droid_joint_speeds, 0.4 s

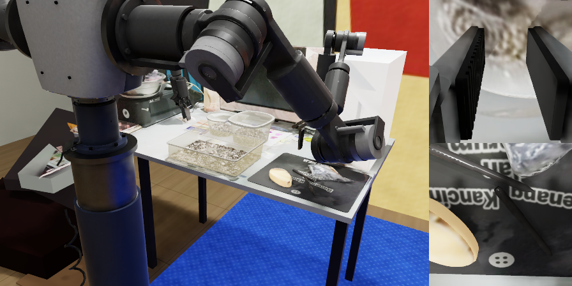R joints -57 63 89 -102 34 135 12, 455 -421 94, -4 2 -100, -3 -100 -2, 74. L joints 4 78 21 -38 77 -61 -9, 697 255 23, 21 -6 -98, 29 96 0, 23. Camera -541 -698 539, 78 50 -39, 54 -84 0

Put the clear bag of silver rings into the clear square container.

[0.00, 0.00, 0.00, 0.00, 0.00, 0.00, 0.00, 0.01, -0.03, -0.07, 0.00, -0.20, 0.05, 0.02, -0.13, 0.68]
